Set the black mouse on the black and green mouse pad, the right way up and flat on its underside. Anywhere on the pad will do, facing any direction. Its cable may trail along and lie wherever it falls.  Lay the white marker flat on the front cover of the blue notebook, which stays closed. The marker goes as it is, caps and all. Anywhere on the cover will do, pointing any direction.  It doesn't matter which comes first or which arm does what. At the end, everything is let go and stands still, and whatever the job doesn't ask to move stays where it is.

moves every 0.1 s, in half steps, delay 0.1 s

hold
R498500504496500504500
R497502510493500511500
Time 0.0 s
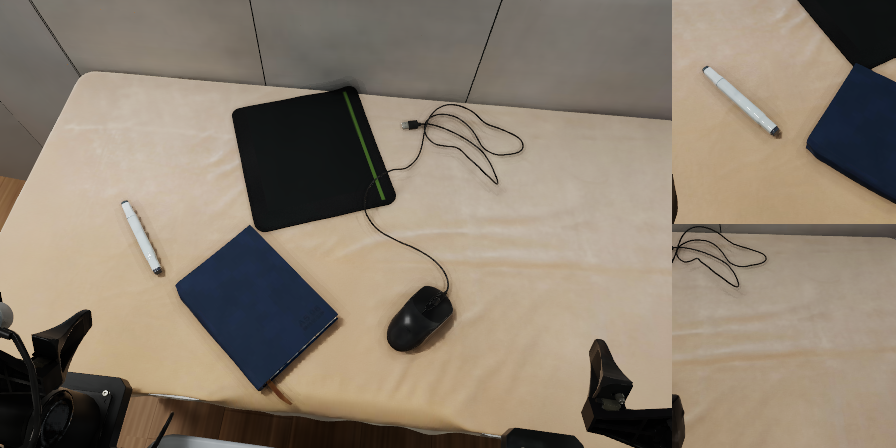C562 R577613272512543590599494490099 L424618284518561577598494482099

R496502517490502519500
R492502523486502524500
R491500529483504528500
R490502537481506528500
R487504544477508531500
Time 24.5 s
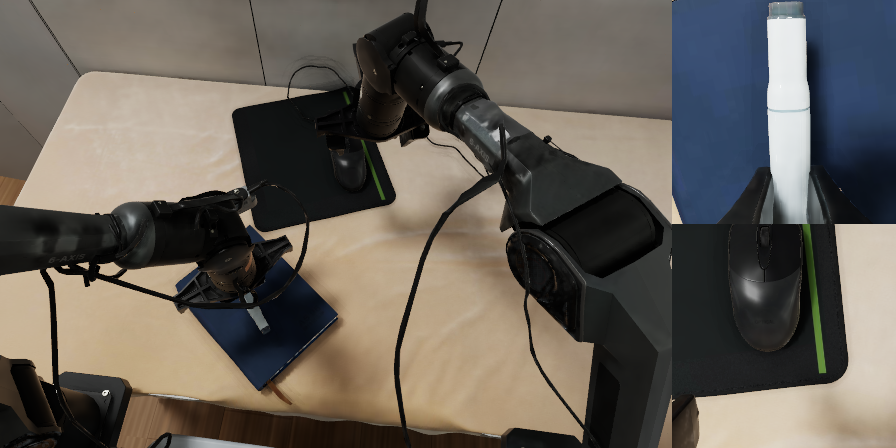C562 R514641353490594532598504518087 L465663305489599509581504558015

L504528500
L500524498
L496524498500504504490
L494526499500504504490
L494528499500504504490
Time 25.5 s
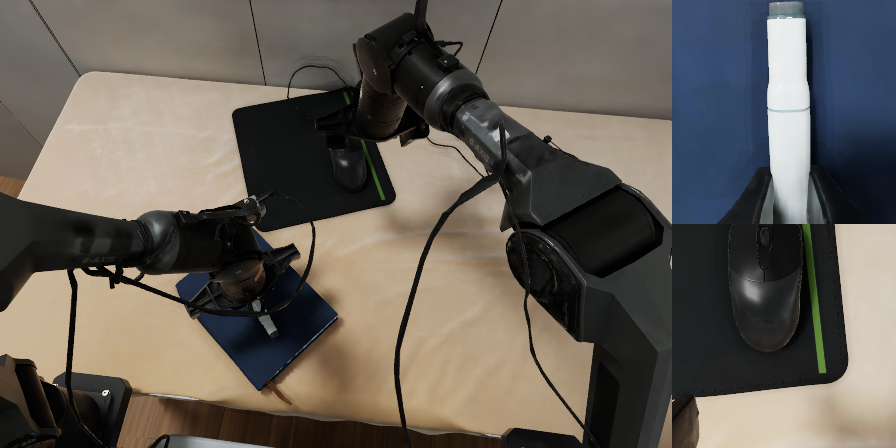C562 R514641353490594532598504518087 L467668305489599510581503558015

L492512499
L492510499
L492510499
L492510501
L492510501
L492510499
L492510499
L492510499
L494510501
L492510499
L494508501
L496508500
L496508500
L496508500
L496506500
L496506500
L496506500
L496506500
L496506500
L496506500
L496504498
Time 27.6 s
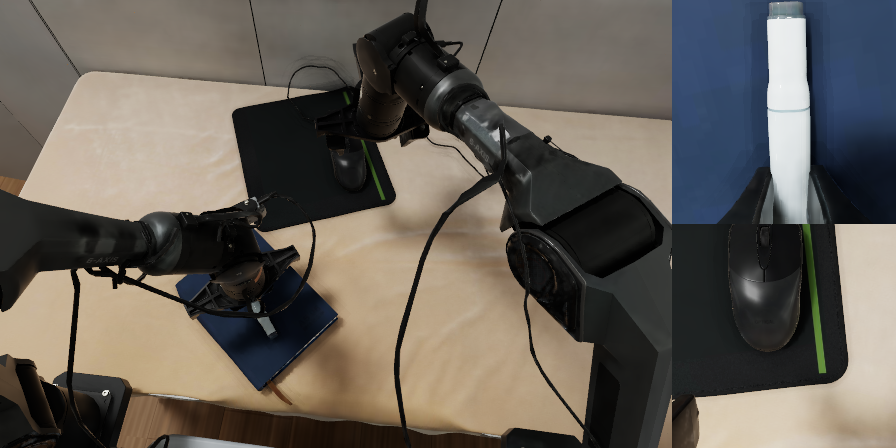C562 R514641353490594532598504518087 L467669305489599510582503557015

L496504498
L498500500
L500498500
L500496500498502502534
L500494500498502500534
L502488500500502500524
L502484500500500500505
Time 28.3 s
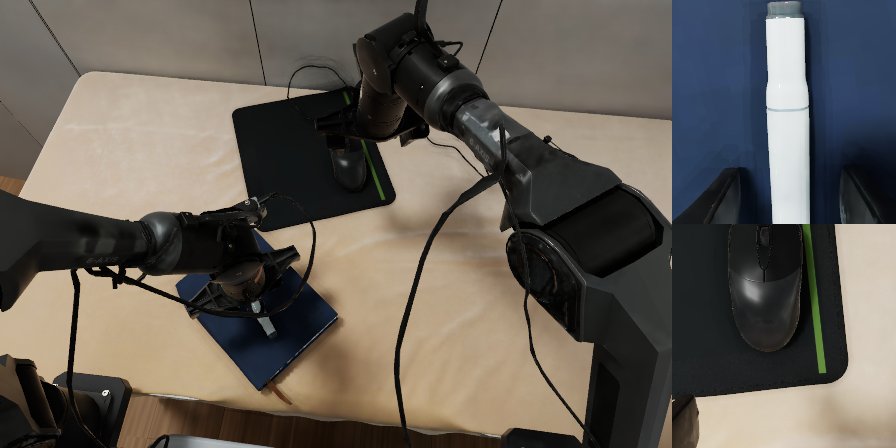C562 R514641353490594532598504518087 L467669305489599510582503557045

L500464500
L500446498
L495422494
L493408489
L488406483
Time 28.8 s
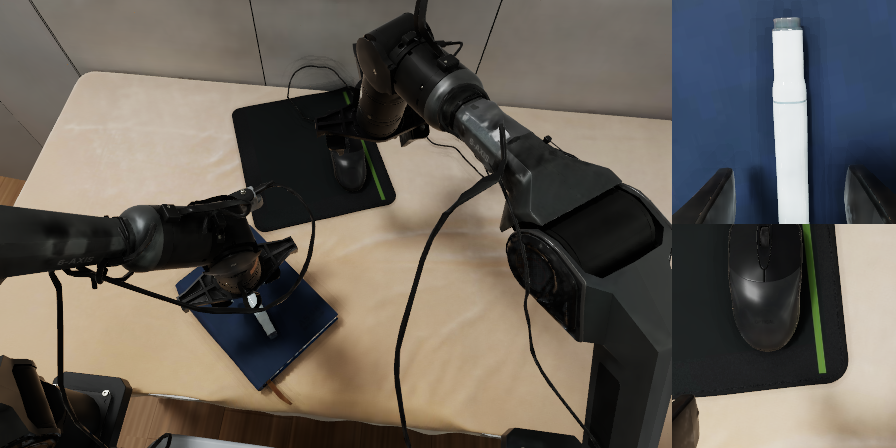C562 R514641353490594532598504518087 L466661305488599512582503557047

L486410479
L486428479
L488442481
L493464487
L497478490
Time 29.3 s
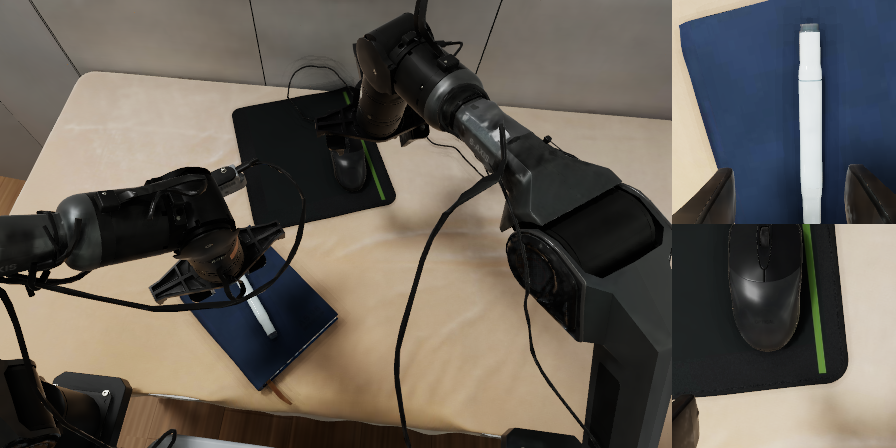C562 R514641353490594532598504518087 L464647303488599512582503557047

L501488494
L503490494
L503490494
L503490494
L504490496
L504490496
L504492496
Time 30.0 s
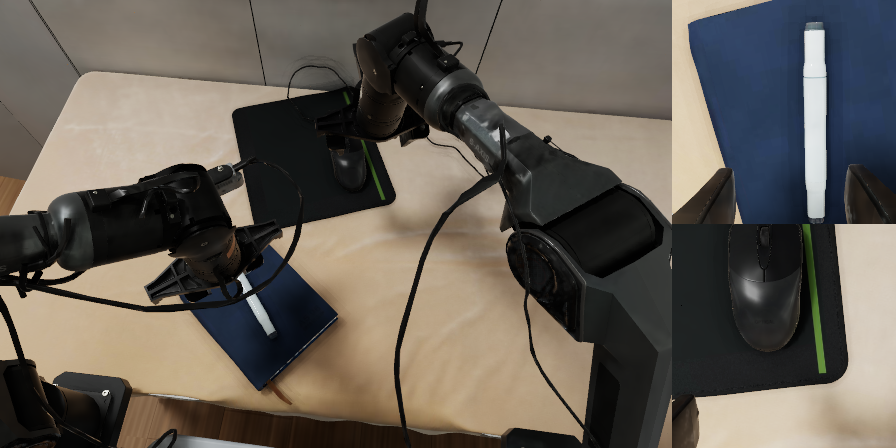C562 R514641353490594532598504518087 L463646302488599511582504557047

L502492496
L502494496
L502494498
L502494498
L502494498
L502494498
L502494498
L502496498
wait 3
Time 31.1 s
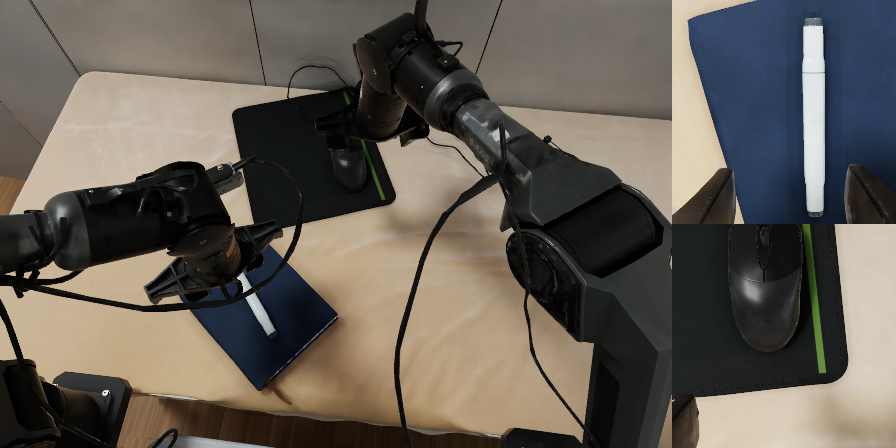C562 R514641353490594532598504518087 L464645302488599511582504557047

hold
hold
hold
hold
hold
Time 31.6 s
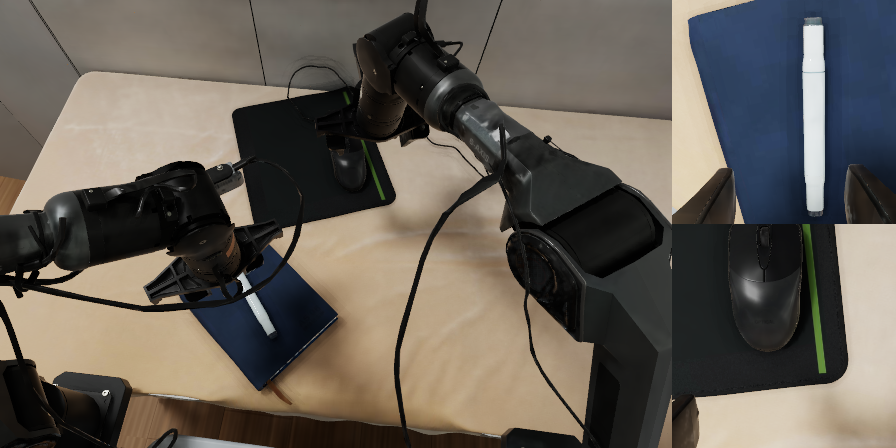C562 R514641353490594532598504518087 L464645302488599511582503557047

hold
hold
hold
hold
hold
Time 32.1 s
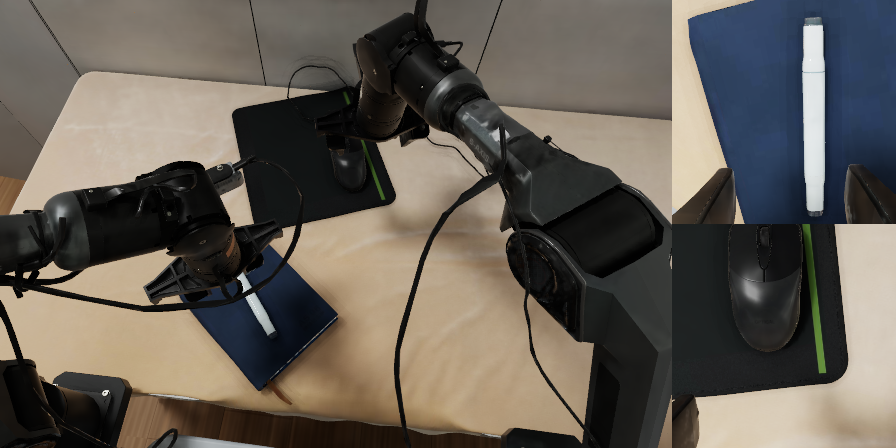C562 R514641353490594532598504518087 L464645302488599511582503557047

done
